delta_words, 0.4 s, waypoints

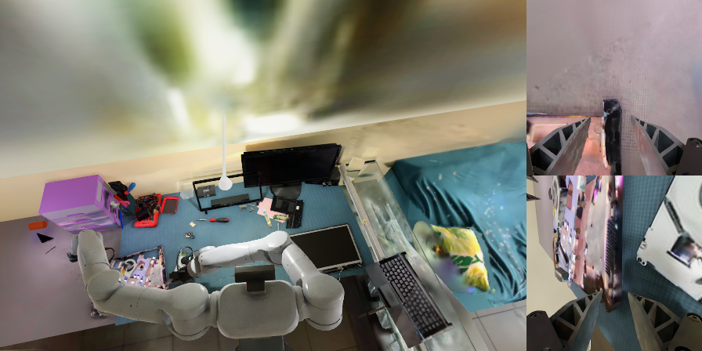R -409 1319 245, -74 63 -24, 60 77 20, 26. L -776 1302 321, -35 93 -12, -32 0 95, 41. Camera 1352, 0 85 52, 100 0 0

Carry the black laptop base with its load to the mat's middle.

R near 1 tipaway 0 open 1 L left 5 down 16 near 2 tipnear 2 tipleft 7 open 1
